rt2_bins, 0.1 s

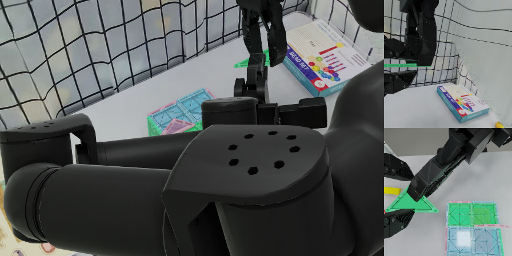R 403 -136 232, -34 0 -94, 94 0 -34, 53. L 391 -117 230, 67 -71 -22, -32 -1 -95, 22. Camera -108 381 872, 53 -36 -77, -56 -83 0

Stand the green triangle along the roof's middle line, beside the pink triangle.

0 128 128 128 128 128 128 154 128 128 128 128 128 128 255
